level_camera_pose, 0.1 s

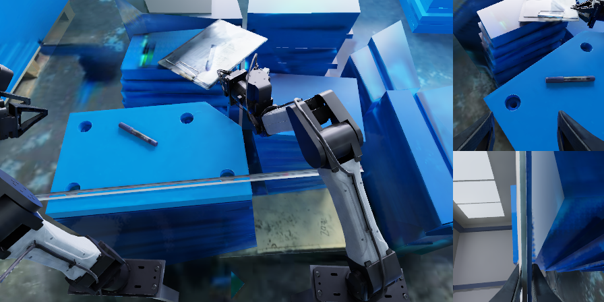R -26 645 646, -58 9 81, 4 100 -8, 9. L -420 473 385, 44 60 67, 84 -2 -54, 55. Camera 888, -1 87 50, 100 2 0
R493661412442509581504600492009 L395618346544560567584498446055

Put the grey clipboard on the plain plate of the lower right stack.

R495652411441503581500600497000 L395618346544559567584498446055
